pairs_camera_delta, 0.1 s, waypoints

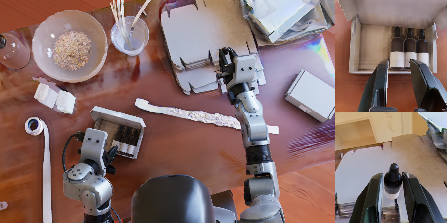R 149 -151 976, -26 -87 41, 96 -18 22, 20. L -146 91 970, 30 -38 88, 95 24 -22, 24. Camera 1029, 0 -16 -99

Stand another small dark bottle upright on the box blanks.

R: position x=+38 y=-53 z=+10 rotation rx=-7.1 ry=+11.5 rz=+9.4 grip=-13 | L: position x=-2 y=+2 z=+1 rotation rx=-0.6 ry=-0.3 rz=-0.6 grip=-1
